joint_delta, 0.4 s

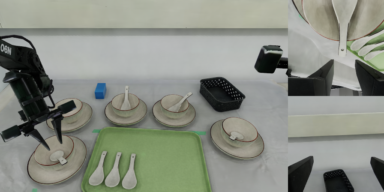R joints -1 64 31 31 3 2, 382 -329 353, 100 -3 -2, -3 -100 -4, 83. L joints 5 114 74 -79 21 -34, 247 281 133, -42 -40 -82, 69 -73 0, 30. Camera -104 24 552, 81 1 -59, 2 -100 0

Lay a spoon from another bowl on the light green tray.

L471501411599513470501
